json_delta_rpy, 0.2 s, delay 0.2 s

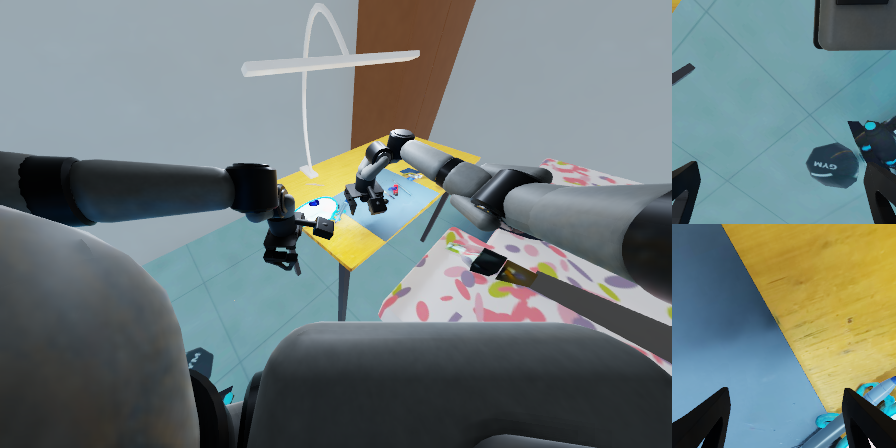R 538 -23 62, 0 1 -100, -29 96 1, 60. L 350 176 90, 0 0 -100, -100 2 0, 89. Base. Camera 67 60 479, 70 0 -72, 0 -100 0

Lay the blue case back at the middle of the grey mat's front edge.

{"base": {"forward": 9.6, "left": 2.3, "turn_left": 1.1}}
